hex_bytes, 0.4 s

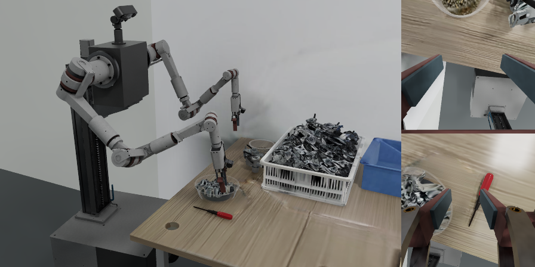R 96 766 1464, 17 98 10, -17 13 -98, 44. L 202 743 2119, 6 100 -1, -22 0 -97, 78. Base. Head 0 54. Camera 892, 0 34 94, 100 0 0

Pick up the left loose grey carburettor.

8175FE6DAA48A1137F6F2914A3588381B8AC71F000800800800800800
